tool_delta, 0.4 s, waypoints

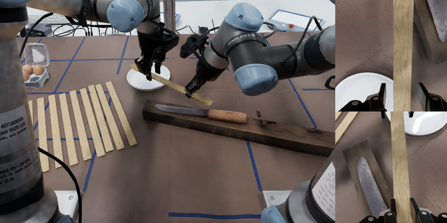R 62 494 570, -33 91 27, 63 0 78, 23. L -66 494 673, 0 100 0, -62 0 -78, 45. Camera 601, -2 71 70, 100 3 0

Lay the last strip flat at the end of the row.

R500500500500500500477 L499501502500500500455
